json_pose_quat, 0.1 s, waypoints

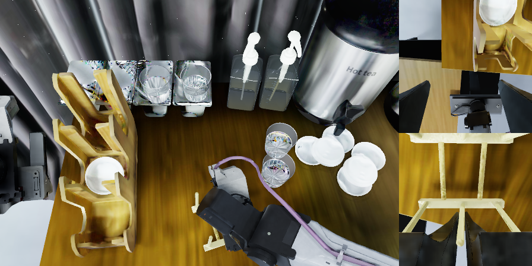R 208 -54 110, 46 10 -88, 23 -97 1, 7. L 265 320 316, 47 1 -88, 0 -100 -2, 87. Camera 50 36 812, 51 -5 -86, -9 -100 0
{"right": {"position": [0.208, -0.054, 0.110], "rotation": [0.023, -0.963, -0.112, -0.243], "gripper": 0.007}, "left": {"position": [0.265, 0.320, 0.316], "rotation": [0.007, -0.971, 0.003, -0.240], "gripper": 0.087}}

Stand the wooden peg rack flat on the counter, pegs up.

{"right": {"position": [0.206, -0.047, 0.109], "rotation": [0.027, -0.960, -0.120, -0.250], "gripper": 0.000}, "left": {"position": [0.266, 0.320, 0.316]}}
